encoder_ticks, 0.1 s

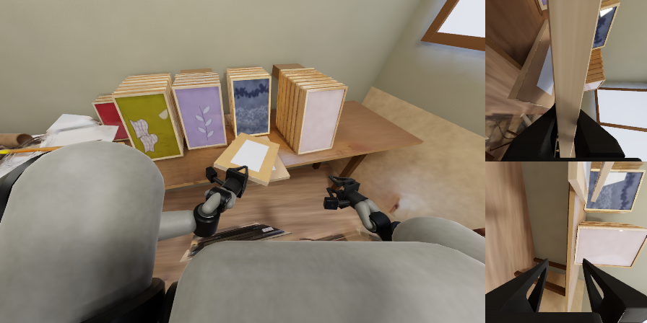R joints 35 21 35 -119 -61 -45 -19, 452 -309 29, 89 31 -33, 31 10 94, 58. L joints -22 61 -77 -132 124 -45 -12, 447 50 118, 89 -40 -19, 15 -14 98, 18. Torso joints 608. Base. Camera 66 59 553, 70 0 -71, 0 -100 0
2449,2286,2452,688,1351,1531,1834,58,1793,2744,1177,541,3457,1540,1916,18,608,0,0,2048

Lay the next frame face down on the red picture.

2449,2286,2452,688,1351,1531,1834,60,1840,2619,1142,591,3399,1381,1928,0,608,0,0,2048
